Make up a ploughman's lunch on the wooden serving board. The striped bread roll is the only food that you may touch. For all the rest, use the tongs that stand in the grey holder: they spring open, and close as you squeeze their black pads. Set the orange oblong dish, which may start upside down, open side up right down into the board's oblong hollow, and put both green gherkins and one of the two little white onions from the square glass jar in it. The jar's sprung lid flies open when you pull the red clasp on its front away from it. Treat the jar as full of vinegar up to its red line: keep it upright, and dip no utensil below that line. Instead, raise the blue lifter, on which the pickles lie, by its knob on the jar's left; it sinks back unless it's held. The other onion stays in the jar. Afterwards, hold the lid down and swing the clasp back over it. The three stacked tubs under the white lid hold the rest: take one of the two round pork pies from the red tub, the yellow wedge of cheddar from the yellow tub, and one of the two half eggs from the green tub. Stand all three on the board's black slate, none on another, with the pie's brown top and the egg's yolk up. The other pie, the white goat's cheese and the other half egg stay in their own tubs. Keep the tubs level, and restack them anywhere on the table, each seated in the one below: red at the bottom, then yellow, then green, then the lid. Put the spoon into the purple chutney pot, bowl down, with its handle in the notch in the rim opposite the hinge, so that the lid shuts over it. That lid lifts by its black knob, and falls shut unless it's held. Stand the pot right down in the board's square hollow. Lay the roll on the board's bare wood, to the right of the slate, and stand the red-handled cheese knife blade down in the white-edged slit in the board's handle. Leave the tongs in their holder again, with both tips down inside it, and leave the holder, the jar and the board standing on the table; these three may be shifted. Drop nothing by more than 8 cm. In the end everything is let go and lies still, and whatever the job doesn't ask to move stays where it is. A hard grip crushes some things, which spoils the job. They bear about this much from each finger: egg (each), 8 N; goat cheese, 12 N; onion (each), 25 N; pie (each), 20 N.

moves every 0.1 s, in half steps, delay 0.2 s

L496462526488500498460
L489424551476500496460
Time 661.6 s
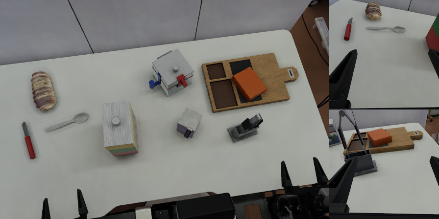C571 R597697280489499599599510511097 L427702255474508596595485527097

L484402568467500492460
L486400571467500492471
L488402571466500494483
L488400571469502493494
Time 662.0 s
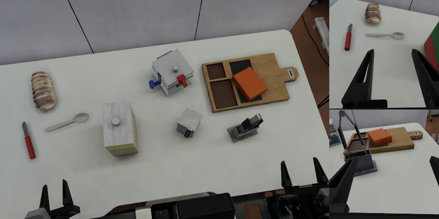C571 R597697280489499599599510511097 L425688263474522594595487530047

L492410572468508495500
L480422570470506499500
L484468558473516503500
L484508548476526508500
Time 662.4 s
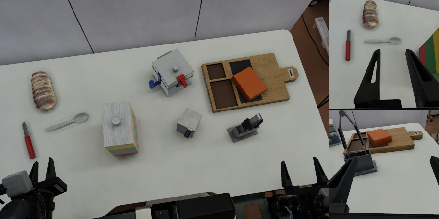C571 R597697280489499599599510511097 L423670276478543588595490528035

L482540533476528508500
L480544531478528508500
L483550530478528508500
L484548532481528507500
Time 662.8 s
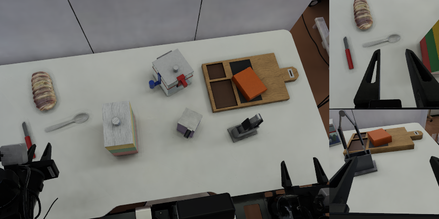C571 R597697280489499599599510511097 L422671284492555583600501509035

L485548530481530507500
L485548530478532508500
L487548530478532508500
L488548532479532506500
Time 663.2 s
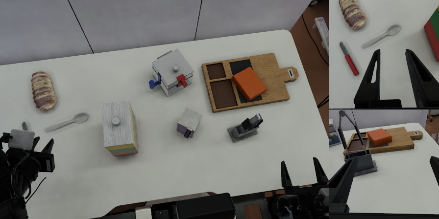C571 R597697280489499599599510511097 L419679290505565576599509486035

L488548532479530506500
L486546532480532509500
L489546531480534509500
L491546531479532506500
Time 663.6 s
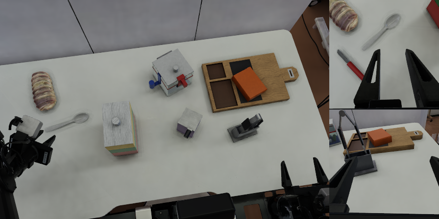C571 R597697280489499599599510511097 L417687296516575564592513462035

L493548531479532506500
L492548533480534509500
L491546531480534509500
L490546533478534508500
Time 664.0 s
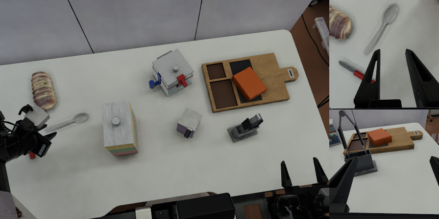C571 R597697280489499599599510511097 L415695301523584550579513440035

L490548533478534510500
L492548533480534511500
L493548531480534509500
L493542529482530509500
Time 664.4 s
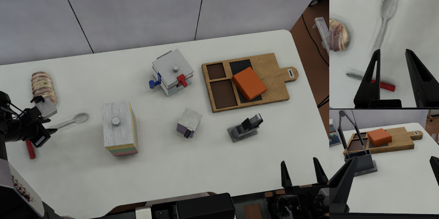C571 R597697280489499599599510511097 L412703307526591532562510422035

L496532522487520506500
L502526514491514503500
L500526510493510503500
L501524508493508503500
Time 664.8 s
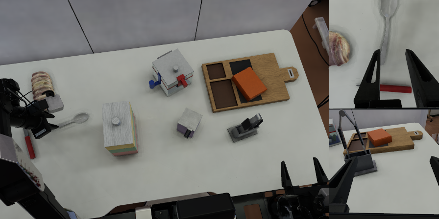C571 R597697280489499599599510511097 L411710311526595518546504412035

L501524506494508501500
L501522506496508501500
L501520504496506501500
L501520506496506501500
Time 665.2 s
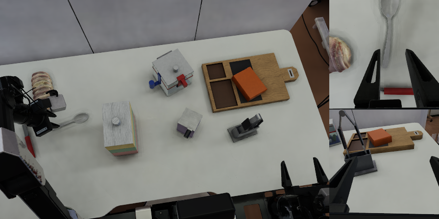C571 R597697280489499599599510511097 L411714313525596514541503409035

L501520506496508501500
L501514504496506501500
L504508501
L504504501
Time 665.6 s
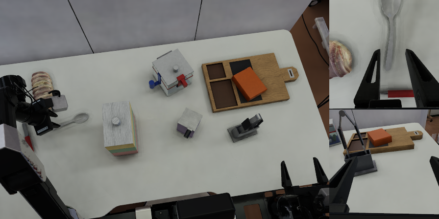C571 R597697280489499599599510511097 L410717314524596512538502407035

L502504500
L502504500
L502504500
L502504500
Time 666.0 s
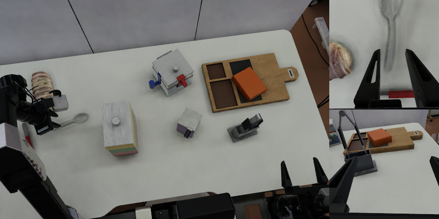C571 R597697280489499599599510511097 L410717314524596511537501407035

hold
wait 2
L504526499500506500500
L507550497500512500500
L509562495498508500500
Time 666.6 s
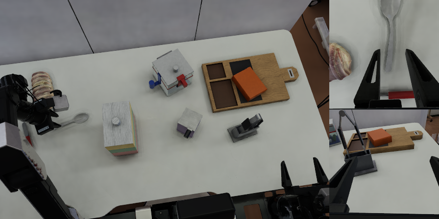C571 R597697280489499599599510511097 L410718314524596510536501407035

L507558497
L504536499
L502520498
L500510500
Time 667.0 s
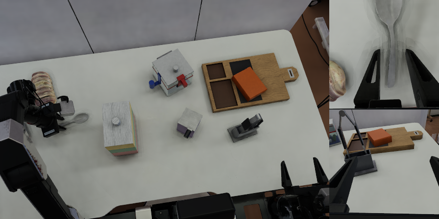C571 R597697280489499599599510511097 L412728314525597509532501405035

L500506500500498500465
L500502500500498500465
L500500500500500500479
L500500500500500500492
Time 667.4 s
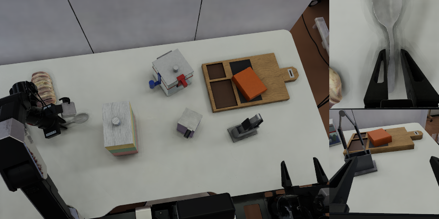C571 R597697280489499599599510511097 L412730314525597509532500405015

L500500500500500500492
L500500500500500500492
L500466500
L500430500
L499442506
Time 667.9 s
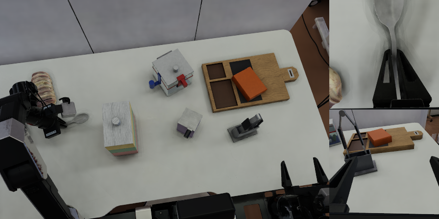C571 R597697280489499599599510511097 L412730313525597508532499405009

L497472508
L500494500
hold
hold
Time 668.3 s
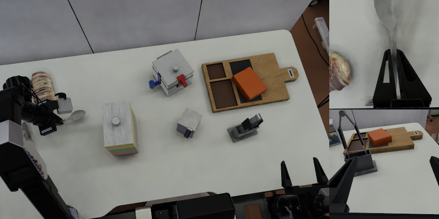C571 R597697280489499599599510511097 L412722314524597509532501405009

R496482524490500498460 L514484502499486496492
R492464547478500496460 L526468504497472491492
R492476545476500496460 L523472506499480492492
R493482552470500497471 L521466506501480492492
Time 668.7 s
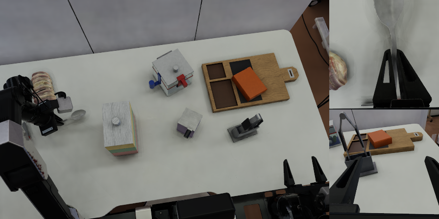C571 R597694281489500599599510511074 L413721314526596508539498408009

R492474558468502497483 L526462504498470489492
R486476546474496496494 L522468504499478494492
R487478553472498495500 L525464506499478494492
R488470561468500495500 L529458507498470489492
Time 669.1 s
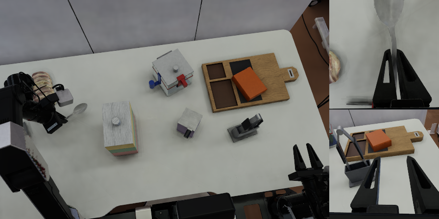C571 R596687290490514599599510509036 L417716314530595511554493416009

R489454573469504493500 L535452508498466487492
R479460576465500492500 L535450508498464487492
R450480554478488488500 L535452506498466489492
R429492536491482484500 L534452506500468490492
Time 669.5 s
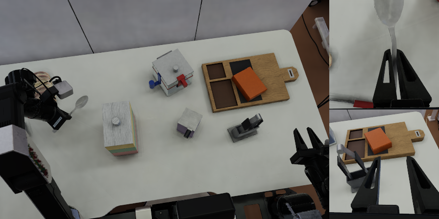C571 R593679300491530595599508507036 L423709316534593515571485431009

R431506514496478489500 L524466504501480492492
R420500506500472490500 L522466504501480492492
R420498506504476487500 L526462504498472489492
R430498504502478490500 L524468504499480494492
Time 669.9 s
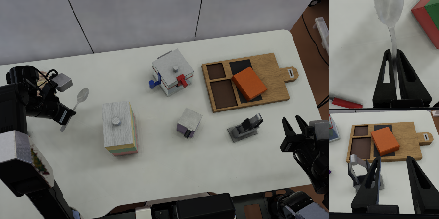C571 R585677306488537592599500513036 L428702317536591520582479447009

R425504501502476488500 L524464504501480494492
R424498505505478485500 L528462505498472489492
R435502503502480488500 L522468504501480492492
R431504502502480488500 L524466504501480494492
